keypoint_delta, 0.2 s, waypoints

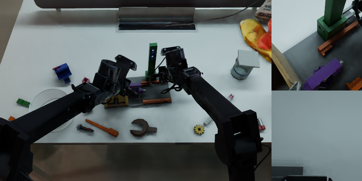R 134 796 560, -5 77 64, 100 -1 9, 36. L -39 737 477, 37 69 63, 86 0 -50, 0. Camera 852, 0 86 51, 100 0 0

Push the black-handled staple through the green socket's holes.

R498503501532499501460500495 L500504498497504499497504498
